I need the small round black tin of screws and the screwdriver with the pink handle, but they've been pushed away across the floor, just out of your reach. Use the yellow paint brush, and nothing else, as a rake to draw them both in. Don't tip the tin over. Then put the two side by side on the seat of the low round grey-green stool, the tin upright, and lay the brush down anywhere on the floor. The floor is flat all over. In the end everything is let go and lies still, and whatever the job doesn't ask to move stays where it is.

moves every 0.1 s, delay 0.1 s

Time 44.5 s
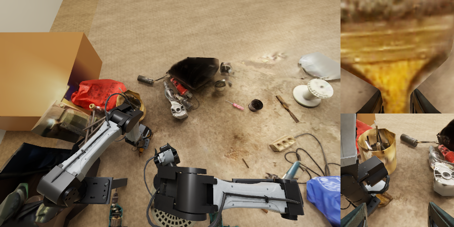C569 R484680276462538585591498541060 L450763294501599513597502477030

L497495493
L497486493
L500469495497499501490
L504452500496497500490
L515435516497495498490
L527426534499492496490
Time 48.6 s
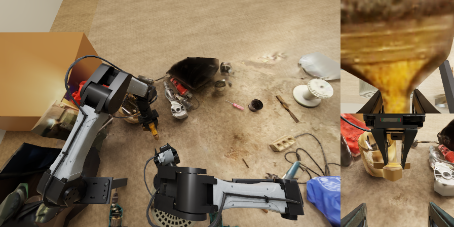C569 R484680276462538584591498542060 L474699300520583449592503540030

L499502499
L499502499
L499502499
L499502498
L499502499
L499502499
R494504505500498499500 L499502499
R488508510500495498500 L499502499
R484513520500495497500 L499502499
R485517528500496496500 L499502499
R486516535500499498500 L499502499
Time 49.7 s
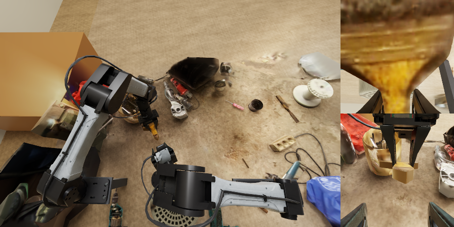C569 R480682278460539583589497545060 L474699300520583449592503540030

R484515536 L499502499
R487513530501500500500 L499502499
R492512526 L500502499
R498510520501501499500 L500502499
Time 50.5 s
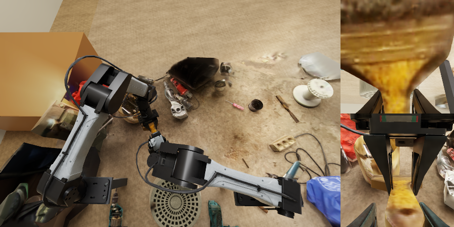C569 R474688293462538584591498542035 L474699301519584449592503539030

R500503502500499500471 L503500498
R500503502500499500471 L503500498
R500502502500499500471 L503501498
R499502502 L503500498500500499526
R499502501 L502500499500499499526
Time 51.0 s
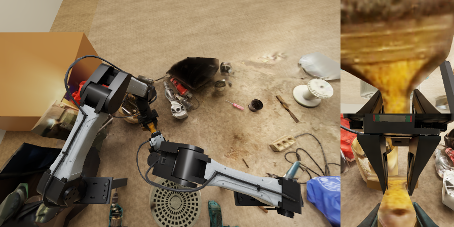C569 R475688293462538584591498542029 L473699301519584449592504539031

L502500499500499499523
R501498503
R501495504
R501495503 L497501499
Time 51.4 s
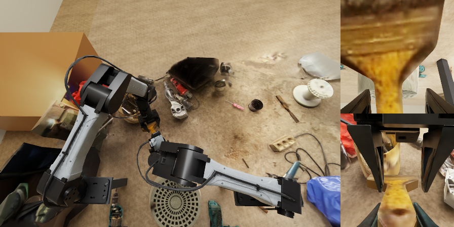C569 R474690293461539583590497544029 L474699301521583449591502541054

R500495502 L494489506
R499495501 L492478513
R499495501 L488462521502502501500
R499495501 L483447529503503501500
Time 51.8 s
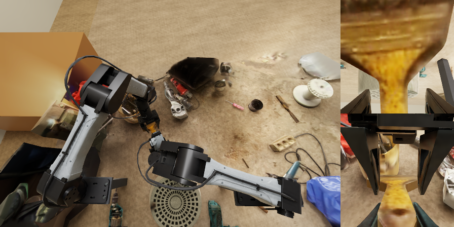C569 R475690293461539583590497543029 L474699300521583447591503541054

R512496506498505503490 L478439529510507502500
R525495511495508505490 L475439524516511502500
R546495519492513504490 L470445509520515504500
R557492525490516505490 L467457500521517506500
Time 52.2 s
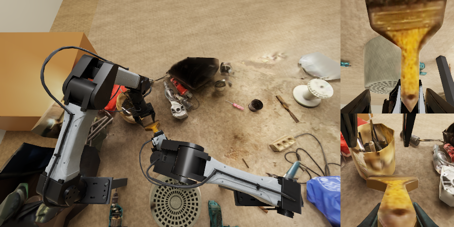C569 R481691294465542584592497540029 L468684304519585452592501539054

R556486528490516506490 L466466501524518506500
R551483528490515506490 L466470506527518506500
R550485526490514505490 L467468511530518505500
R552488524490513504490 L468467514531518505500
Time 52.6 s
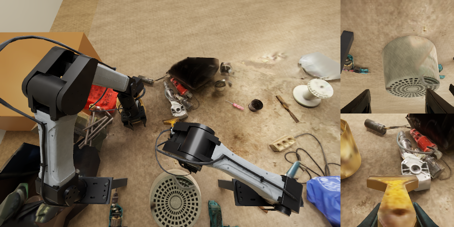C569 R504691304483551584598497521029 L459674296509592462597501526054

R555492523489513502490 L468467516531518505500
R558495522488513501490 L468468516531518505500
R559496521487512500490 L471471516528516505500
R559497520487512500490 L474474517526514505500
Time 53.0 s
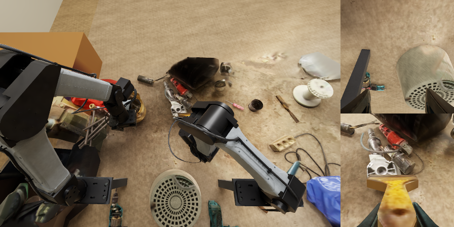C569 R525689313498558582600499503029 L450665292503598482599499511054

R558500518486510499490 L481480521521511505500
R558504517485509499490 L485484521518509505500
R557508516484508500490 L490488521514507504500
R557511515484507501490 L492490519512505503500
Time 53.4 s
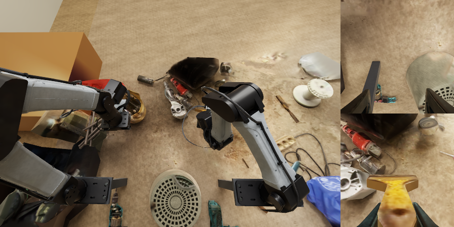C569 R547689322512565575599500485029 L446661292501600494600500502054

R555516515484506502490 L493491519510503503500
R553519517484505503490 L494491519510502503500
R551520521485505505490 L494490519509502503500
R551523518485505505490 L494490518509502502500
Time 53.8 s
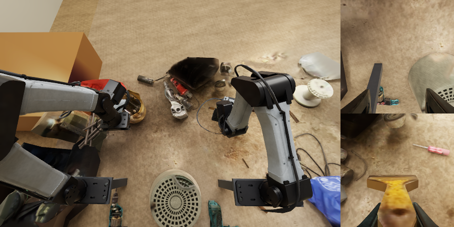C569 R570693330521573564595498470029 L445661292500600496600500500054

R551526513483505506490 L496491516508501502500
R551531508481505506490 L498494512506501501500
R552534505481506507490 L499498506503501501500
R552538502480507507490 L500500502
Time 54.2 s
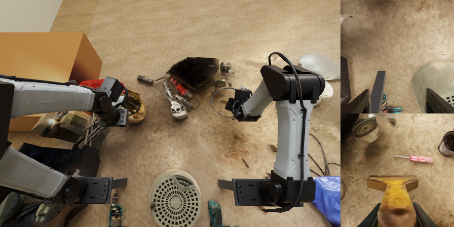C569 R591696342526577558591500458029 L444659296498600504600502499054

R543536499482506507490
R534531499484505507490
R519523498489503506490
R510518498493501505490
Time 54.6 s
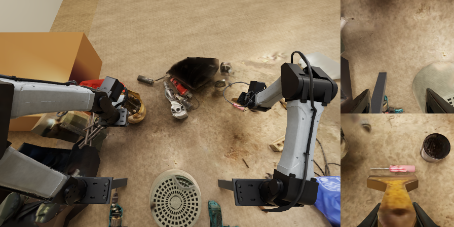C569 R610701349531581549586499448029 L443659297498600504600502499054

R500516493493499504490
R495515490493499504490
R493514488493498504490
R493513489494498504490
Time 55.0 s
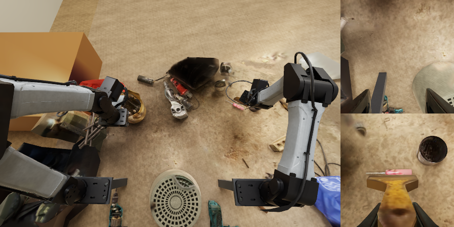C569 R613702351531582548585499447029 L443659297498600504600502499054

R493513489494498504490
R493513489494498504490
R494512490495499504490
R495508493496499503490
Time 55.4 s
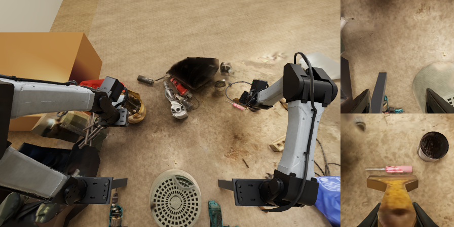C569 R612704349529584546585499448029 L443659297498600504600502499054

R498504497
hold
R501499502
hold
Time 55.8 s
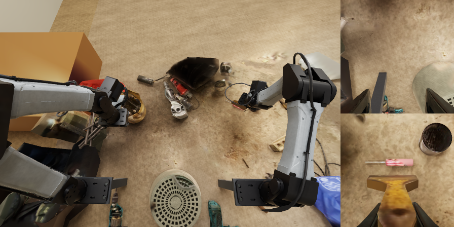C569 R611705348527586544586499448029 L443659297498600504600502499054

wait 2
R504509502497499500490
R509518505493498500490
R515525514492498499490
R519528517492498499490
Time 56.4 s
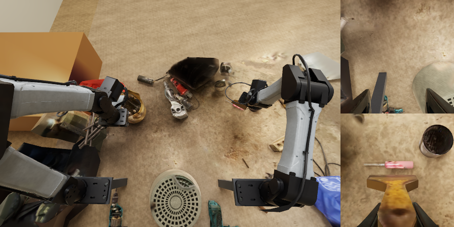C569 R613708351527586543586498449029 L443659297498600504600502499054

R516525515493499499490
R515524515495499499490
R515525517496500499490
R512521515497500499490
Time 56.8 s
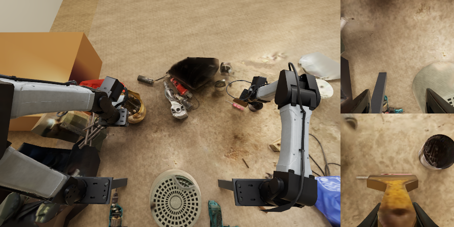C569 R619715360528587541586496449029 L443659297498600504600502499054

R509522511499501499490
R506524507500501499490
R504523507503501498490
R503522505505502498490
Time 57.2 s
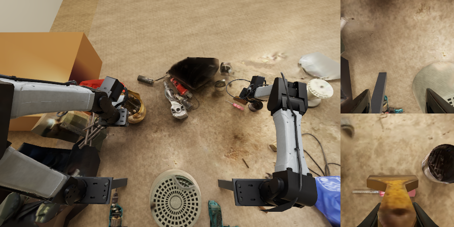C569 R623722366529586543586496449029 L443659297498600504600502499054

R497510495505503498490
R493497492507504498490
R486489485507506498490
R479489476504508499490
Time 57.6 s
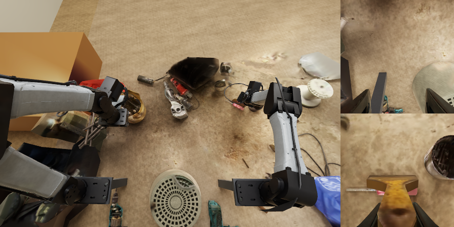C569 R621728362530584545586497449029 L443659297498600504600502499054

R483488483502508499490
R479488483502507500490
R476489480501507501490
R478488482501506501490
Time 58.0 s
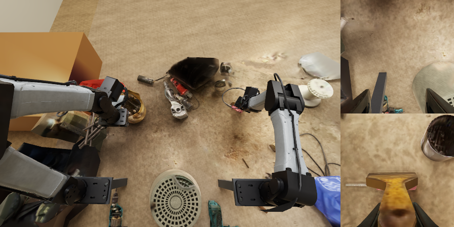C569 R616729353532584543583497444029 L443659297498600504600502499055

R475488481501505501490
R473489479501505501490
R475488481500505501490
R474489480500504501490
